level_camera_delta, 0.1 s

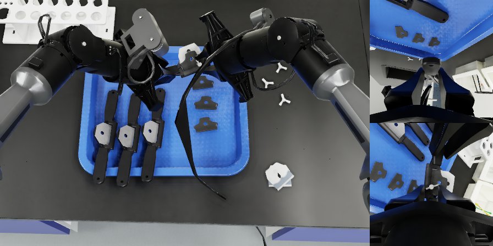R 40 709 387, -53 81 26, -44 -52 73, 22. L -36 719 374, 65 72 25, -42 7 90, 23. Camera 846, 0 94 35, 100 0 0

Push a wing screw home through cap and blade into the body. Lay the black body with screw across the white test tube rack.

R495476501502501506493 L502495499501500499477
